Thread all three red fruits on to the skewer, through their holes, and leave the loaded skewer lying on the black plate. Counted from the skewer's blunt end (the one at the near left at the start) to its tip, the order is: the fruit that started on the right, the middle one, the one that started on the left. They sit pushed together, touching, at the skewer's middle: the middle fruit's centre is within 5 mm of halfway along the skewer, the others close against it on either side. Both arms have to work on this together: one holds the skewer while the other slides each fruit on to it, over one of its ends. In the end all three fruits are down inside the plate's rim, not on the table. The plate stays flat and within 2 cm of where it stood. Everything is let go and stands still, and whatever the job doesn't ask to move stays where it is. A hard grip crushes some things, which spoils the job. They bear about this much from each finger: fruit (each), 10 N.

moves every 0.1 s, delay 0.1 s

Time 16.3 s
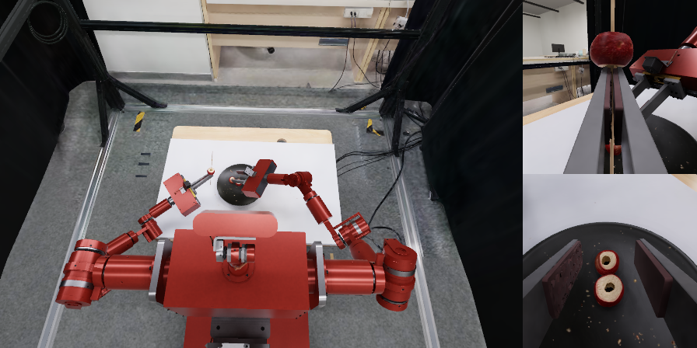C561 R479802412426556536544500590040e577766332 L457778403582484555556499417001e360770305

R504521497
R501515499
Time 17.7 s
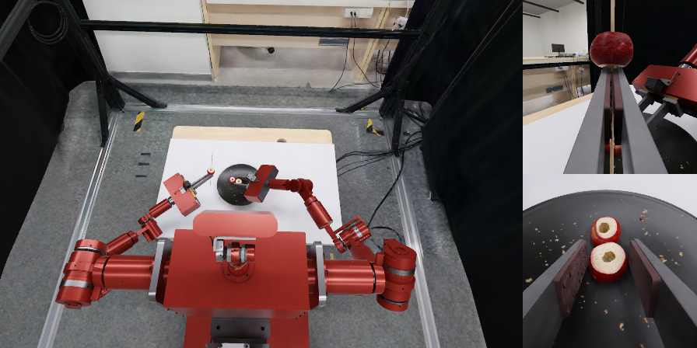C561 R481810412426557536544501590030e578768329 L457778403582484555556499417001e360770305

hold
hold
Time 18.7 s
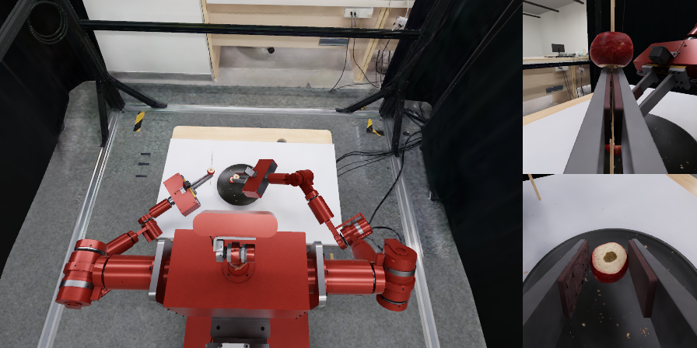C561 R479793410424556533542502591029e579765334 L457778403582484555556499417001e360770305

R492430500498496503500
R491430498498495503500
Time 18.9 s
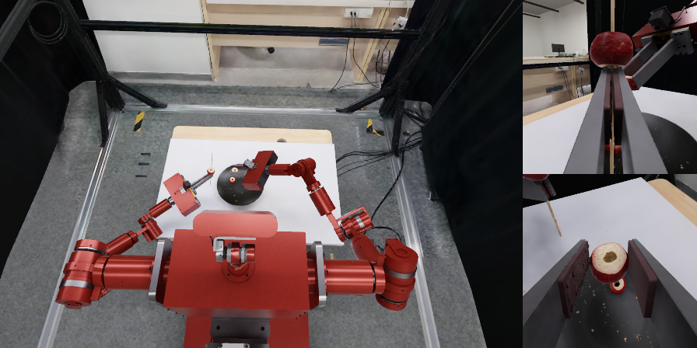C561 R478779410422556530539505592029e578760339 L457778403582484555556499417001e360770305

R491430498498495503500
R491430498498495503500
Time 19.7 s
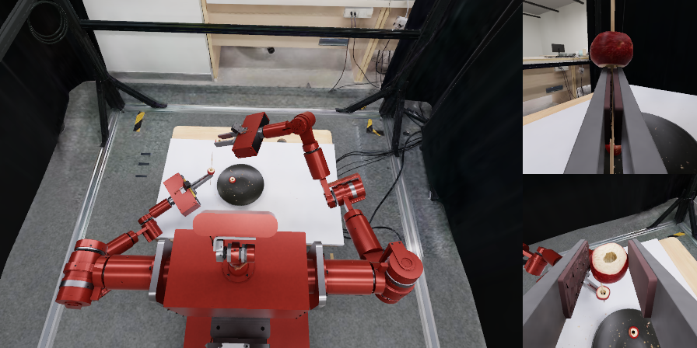C561 R466728409415550517526512596029e565734357 L457778403582484555556499417001e360770305

R490508496
R494509496
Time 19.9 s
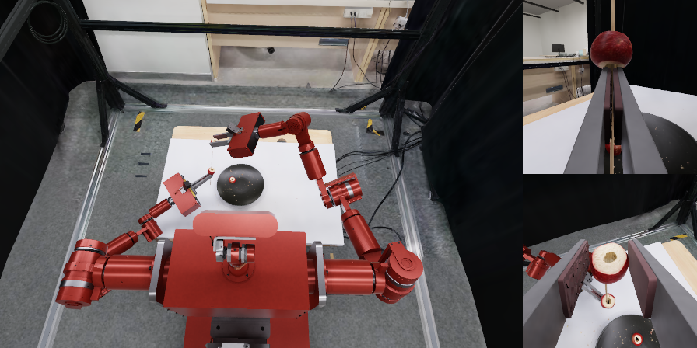C561 R463729409415550517526513596029e563733356 L457778403582484555556499417001e360770305

R497505498
hold
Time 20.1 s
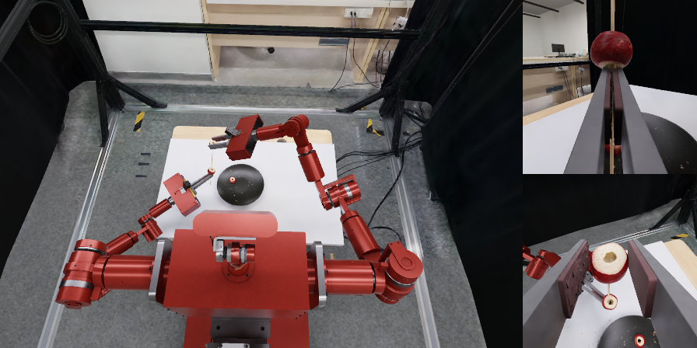C561 R462731408415550517526513596029e562734355 L457778403582484555556499417001e360770305

hold
hold
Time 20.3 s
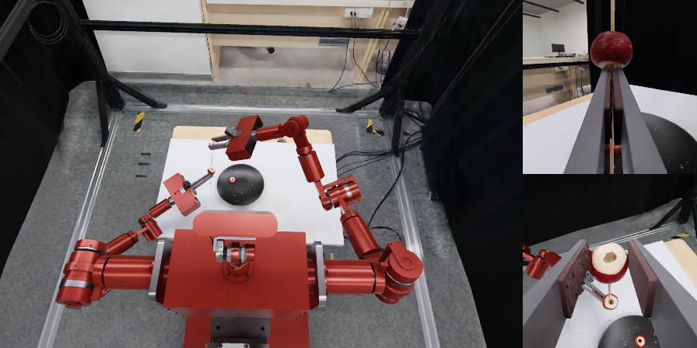C561 R462731408415550517526513596029e562735355 L457778403582484555556499417001e360770305

hold
hold
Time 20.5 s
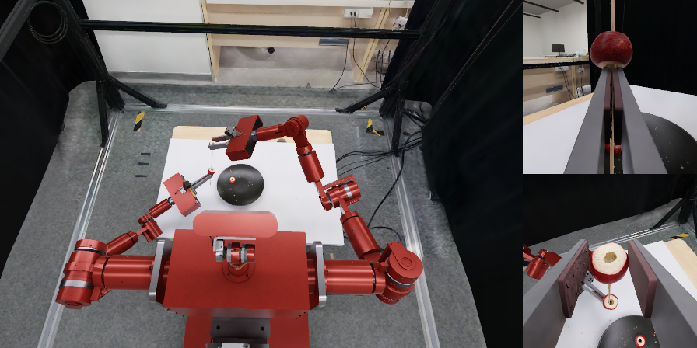C561 R462731408415550517526513596029e562735355 L457778403582484555556499417001e360770305

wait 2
R499505499
R497509499
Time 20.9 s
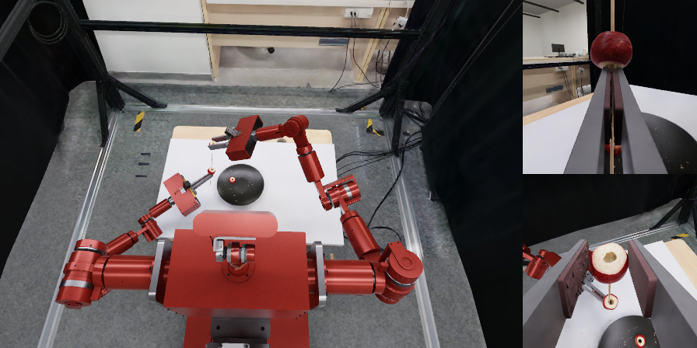C561 R462732408415550517526513596029e562735355 L457778403582484555556499417001e360770305

R497512499
R498512498
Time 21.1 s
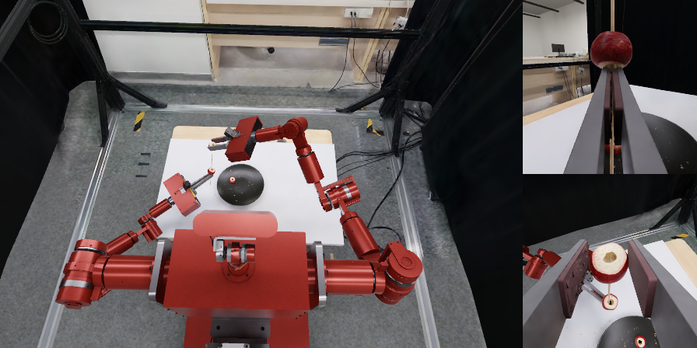C561 R461733408415550517526512596029e562736355 L457778403582484555556499417001e360770305

R497520498
R496527497
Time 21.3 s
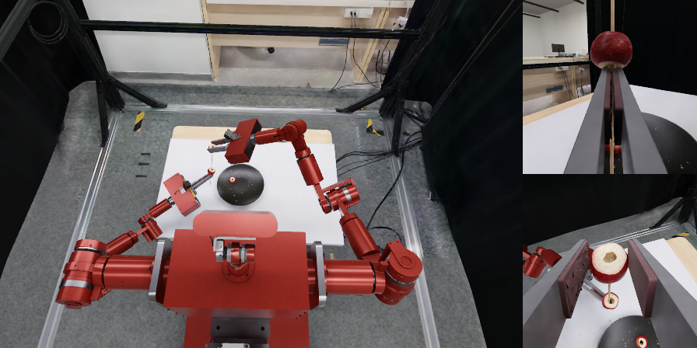C561 R461737407415550517526512596029e562738353 L457778403582484555556499417001e360770305

R495537496
R494544495
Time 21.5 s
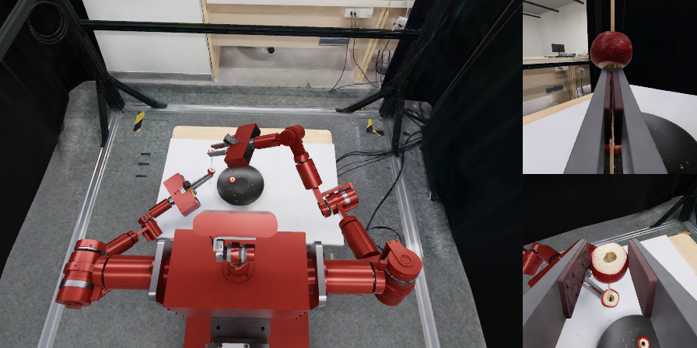C561 R460743407415550517526512596029e562742351 L457778403582484555556499417001e360770305

R494544495
R494542494
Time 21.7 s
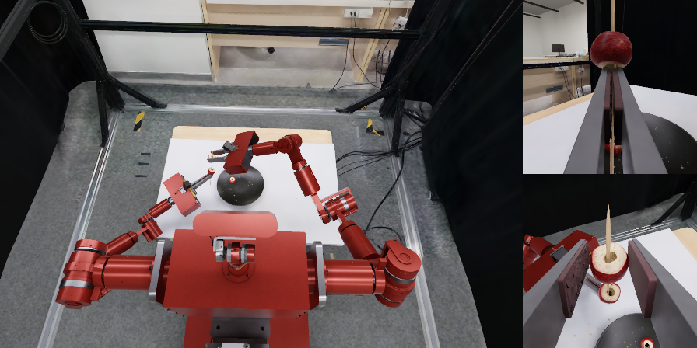C561 R459753406415550517526512596029e562747347 L457778403582484555556499417001e360770305

R495530496
R497518497
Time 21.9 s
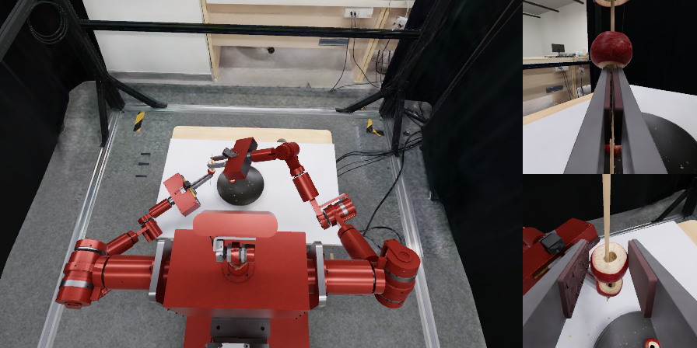C561 R457761405415550517526512596029e561750344 L457778403582484555556499417001e360770305

R499508499
R499502500e504501502
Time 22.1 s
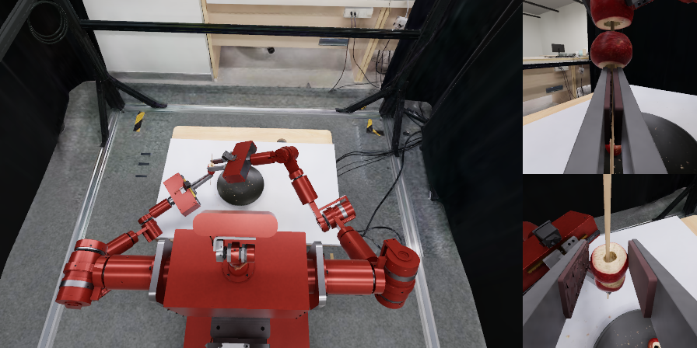C561 R457764405415550517527512596029e561752343 L457778403582484555556499417001e360770305

Re504500502
hold
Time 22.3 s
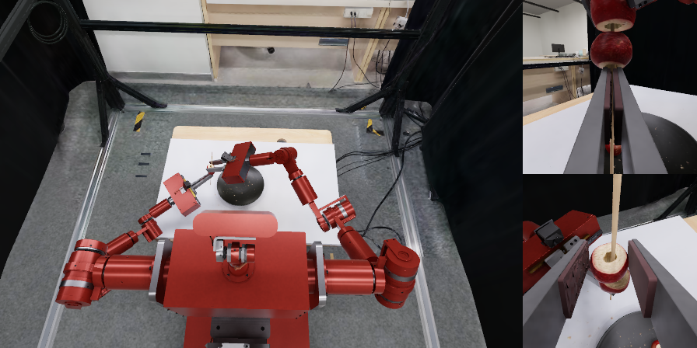C561 R456765404415550516526513596029e562752343 L457778403582484555556499417001e360770305

hold
hold
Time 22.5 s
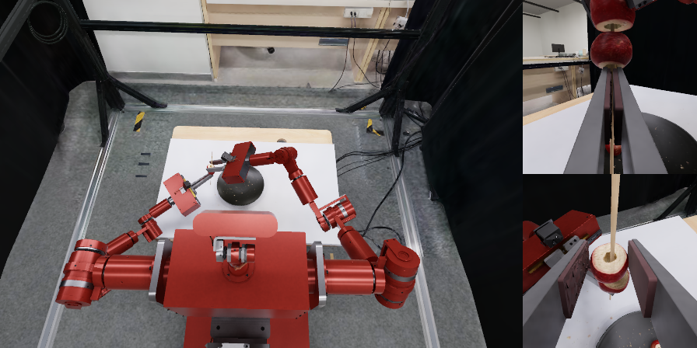C561 R456765404415550517526512596029e562751343 L457778403582484555556499417001e360770305

R500500500500500500512
R500500499500500500512
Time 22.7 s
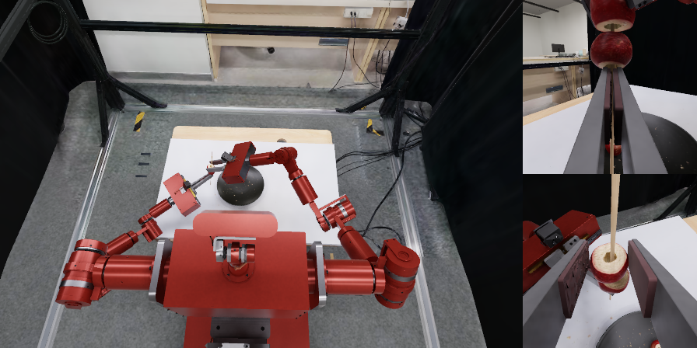C561 R456765404415550517526513596032e562751343 L457778403582484555556499417001e360770305

hold
hold
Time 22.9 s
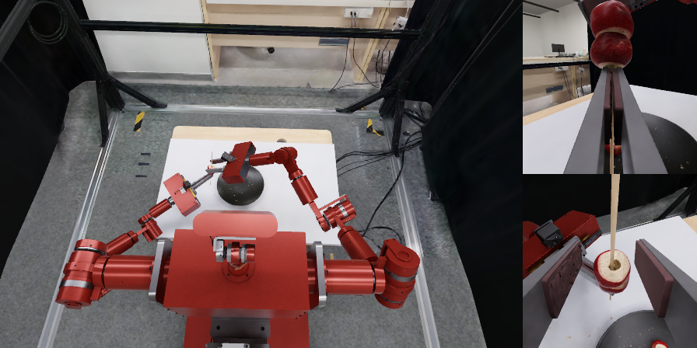C561 R456765404415550517526513596040e562751343 L457778403582484555556499417001e360770305

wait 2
R508501498
R516502496
